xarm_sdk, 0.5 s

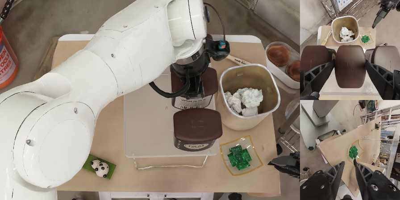R 310 -303 69, 32 61 -72, 34 64 69, 23. L 466 -93 251, 0 -24 -97, -100 0 0, 78. Camera 84 19 1054, 39 -1 -92, -3 -100 0
right.set_servo_cartesian([310.3, -303.5, 69.1, 136.3, -0.2, 152.5])
right.set_gripper_position(229)
left.set_servo_cartesian([465.6, -93.2, 251.2, -180.0, -13.9, -89.9])
left.set_gripper_position(780)

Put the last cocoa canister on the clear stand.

right.set_gripper_position(217)
left.set_servo_cartesian([465.3, -93.9, 239.4, -180.0, -14.0, -90.0])
left.set_gripper_position(372)
